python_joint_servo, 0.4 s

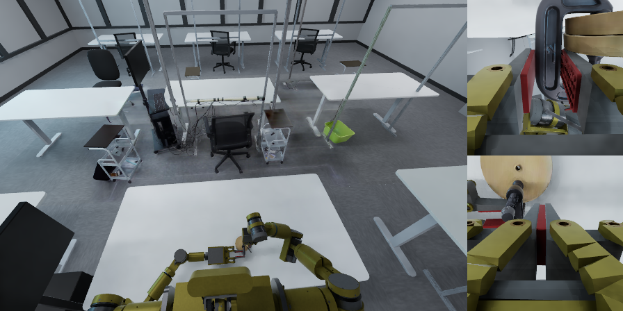R joints -49 100 -158 115 47 -131 -82, 313 -139 143, 1 -1 -100, 1 -100 1, 0. L joints -81 -95 127 -98 -70 54 -87, 294 -95 60, 2 -99 -11, 98 -1 21, 21. Camera -55 -27 1261, 70 -5 -72, -7 -100 0
right.servo_j([-0.850, 1.745, -2.752, 2.013, 0.826, -2.286, -1.429])
right.gripper.move(0.000)
left.servo_j([-1.408, -1.657, 2.219, -1.708, -1.226, 0.941, -1.513])
left.gripper.move(0.021)

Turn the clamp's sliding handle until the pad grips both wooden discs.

right.servo_j([-0.873, 1.851, -2.849, 1.946, 0.785, -2.257, -1.353])
left.servo_j([-1.408, -1.657, 2.218, -1.708, -1.226, 0.941, -1.511])
left.gripper.move(0.000)
